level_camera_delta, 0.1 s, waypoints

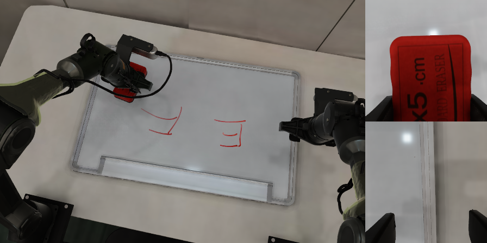R 304 809 263, 3 98 18, 99 0 -15, 55. L -143 839 424, 11 96 25, 92 -1 -39, 54. Camera 923, 0 94 35, 100 0 0

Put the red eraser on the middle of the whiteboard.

R500501499500500500501 L589503452500501500490
